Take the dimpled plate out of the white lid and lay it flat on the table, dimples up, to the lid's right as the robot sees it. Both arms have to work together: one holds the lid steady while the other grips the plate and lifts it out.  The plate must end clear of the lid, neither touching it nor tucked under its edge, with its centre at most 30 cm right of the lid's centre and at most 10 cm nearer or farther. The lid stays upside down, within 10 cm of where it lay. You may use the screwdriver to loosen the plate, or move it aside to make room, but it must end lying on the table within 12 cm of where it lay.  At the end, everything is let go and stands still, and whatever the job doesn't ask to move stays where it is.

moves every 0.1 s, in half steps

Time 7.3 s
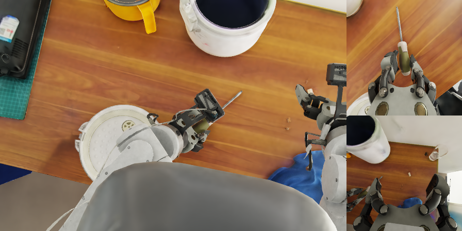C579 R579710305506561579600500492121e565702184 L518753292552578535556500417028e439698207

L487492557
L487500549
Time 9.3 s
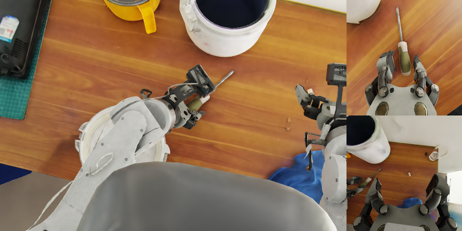C579 R579710305506561579600500492121e565702184 L514757305552578535557500418049e440699217

hold
hold
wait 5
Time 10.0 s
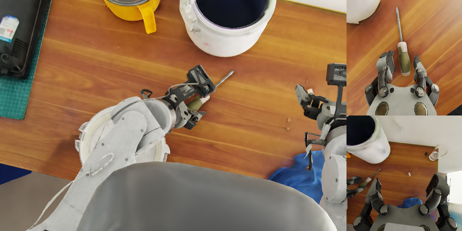C579 R579710305506561579600500492121e564702184 L514757305552578535557500418049e440699217

R474506486497498507489 L496476499500500500505
R447512472494496511489 L493450497500500500505
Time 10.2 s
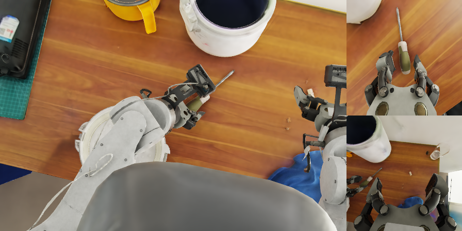C579 R576710303504562578600502493115e563702183 L513754305551579535557500418052e440699216

R434514468492496513493 L495438497
R434514466492496515487 L489450496491498491500
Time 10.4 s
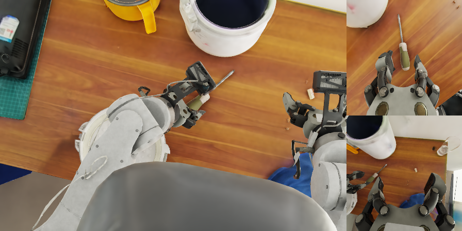C579 R571712301501564577600505494111e561702181 L513749305551578535557500418053e440699216

R434512466490496516488 L483460497481496485500
R436514467490496516492 L478466501481492485500
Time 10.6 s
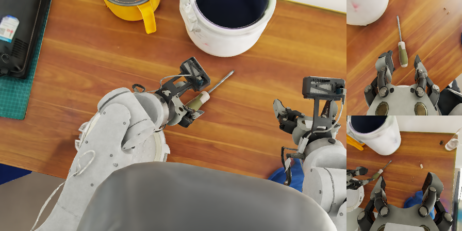C579 R563713296496567574599512495100e558702178 L512745303556578529558489419053e441699215

R435512470492494515487 L474466502481492485500
R432516466491494518488 L465468499479494485500
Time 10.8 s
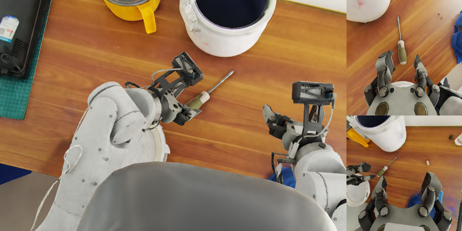C579 R557714293490569572599517497092e556701176 L509741303560576524558479422053e442699215

R436514465491496518493 L462470502481494485500
R436514465491496518487e492494477 L456472501483494484500e469502511
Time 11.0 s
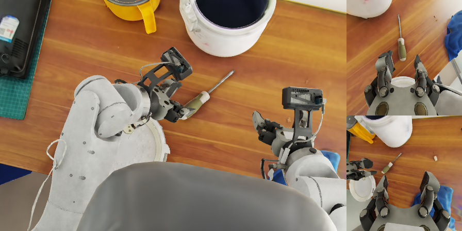C579 R550716290485571569597523497086e554701174 L506738302564574520558470425053e441699216

R434516466489494518488e499494478 L449474498481494485500e455502513
R438518465488494516493 L443480499482494489500
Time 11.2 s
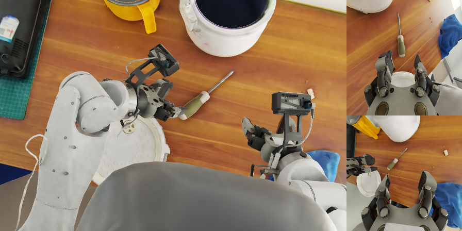C579 R544717287479572566596529498077e553700172 L501736302568572516558461428053e437699217

R438518467489494518488 L441480497482494487500
R432518466487494522488 L436480494479494485500e435496510
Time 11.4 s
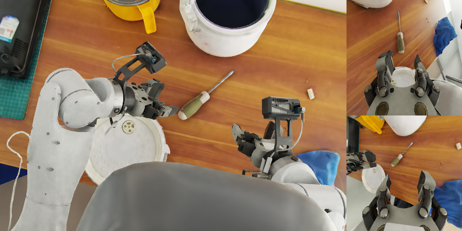C579 R538719283473573563594535499070e552699170 L496733301572568512556452432053e433699218

R438518467489494520493 L435484496482492487500e421494510
R440518469489494520487e503494483 L428492491482494489500
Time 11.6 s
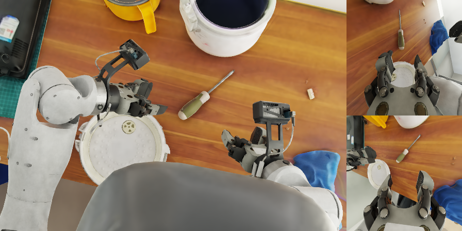C579 R531720280466573559591542499064e550699168 L490731300575565509555445437053e426698219

R440520469487494522488e510496486 L427492485477494485500
R447522470487494518493 L427494489480494487500e429484501
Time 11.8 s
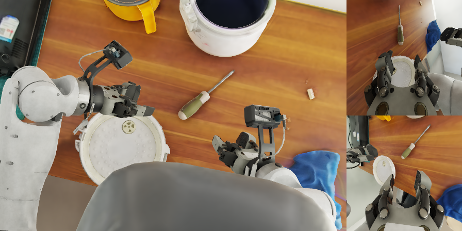C579 R526722277460573555587549499055e551698167 L483730299579561505552437443053e421697219

R453522473487494518487 L429496489480494489500e417478499
R452520475487494520488 L424500481480496489500
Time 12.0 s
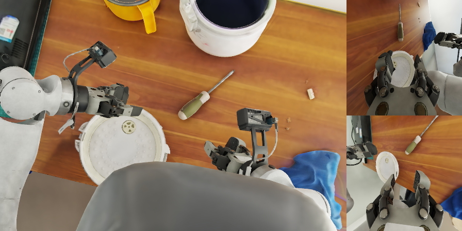C579 R521724275453572551584555499047e550698167 L477729297582557503550430448053e413695219

R456520477487494520493e514500498 L426498481480494487500
R458520478487494520491e522502501 L424500481480494487500e434472492
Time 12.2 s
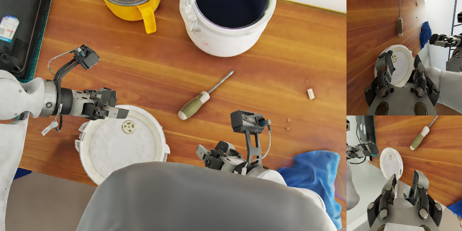C579 R516726272446570547579561498042e551698166 L470728296585552500547424455053e408693218

R466522479489492518491 L426502479480494487500e424464494
R467520483489494518495 L424506478480494489500
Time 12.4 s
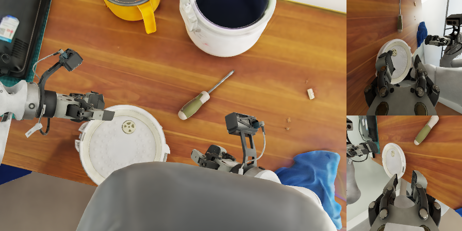C579 R512728270441568542575566497035e552698166 L462728293588548498543418462053e401690218

R471520484487496518500 L429506475480494487500
R472518486487494520500e526504512 L427506473477494485500e441460495
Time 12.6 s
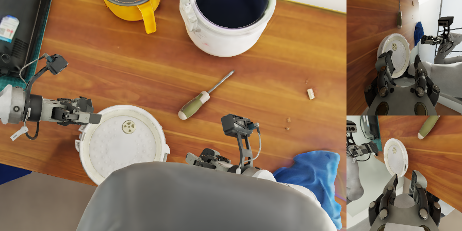C579 R510729269437567539571570496035e551698167 L458728292590544497540415467053e399688217

R476518490489494520500e536506513 L431508472480494487500e435454500
R486526490486494516500 L432514468478496487500
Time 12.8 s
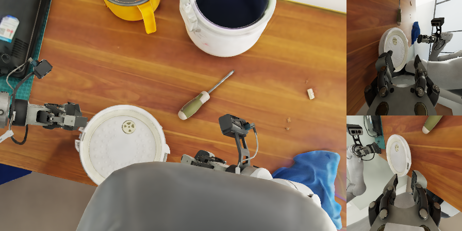C579 R507731267429562534564576494035e555699168 L449728289593536496534409476053e391683217

R485522492487494518500 L440514465478496487500
R487518496490494516500e527506516 L446514468480496489500
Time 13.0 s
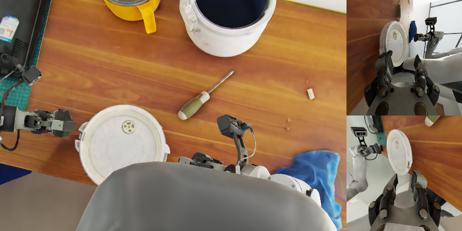C579 R505733267424558529559580492035e556699170 L443729286595531495530406484053e387679217

R492510499494498511500e536502513 L464508477489498494500e461462510
R499514496493496507500 L473510480489498496500
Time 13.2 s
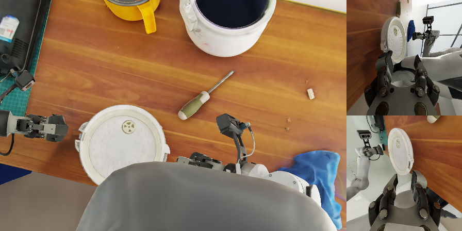C579 R504734267422556527556582490035e559700171 L440730284596528495528405488053e384676218

R497512496493496509500 L477508479489498494500
R500510500495498507500 L477508479491498493500e478474512
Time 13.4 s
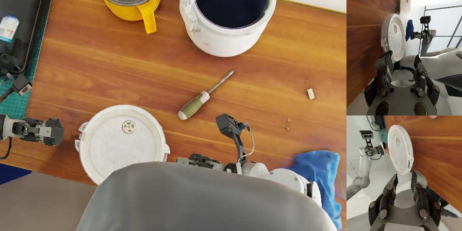C579 R504735266420555525554584489035e559700172 L439730282596526495525404491053e383675218

R500506500497498507500e532500511 L479506483493500495500e476472514
R498504500497498507500e538500510 L483508484493500497500
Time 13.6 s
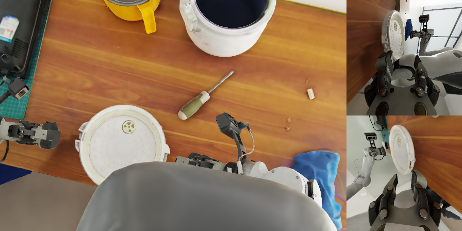C579 R504735266418552524551585488035e562700173 L436731280597523495523403494053e380672220

R504512497 L488506490493500497500
R500508500496498503500 L489502492
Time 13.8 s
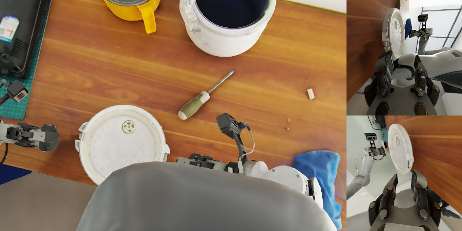C579 R504736266418552523550585488035e564700174 L435731279597522495522403496053e380671221

R498504500 L489502492498500498500
R498504500497498505500e526498508 L491502491495500497500e484478515
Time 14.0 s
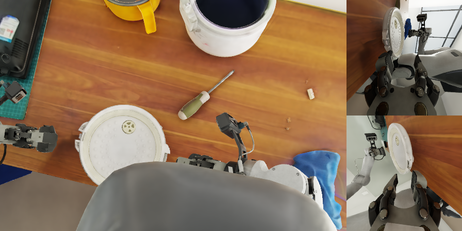C579 R504736266417552522550586487035e564700174 L435731279598521495521402497053e379671221

R498502498497498507500e530498508 L490504489e485478519
R504506497 L491502495
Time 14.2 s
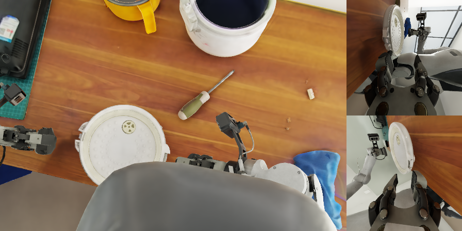C579 R503736266416549521547587486035e567700175 L434732278598520494520402498053e377668223

L496500499
hold
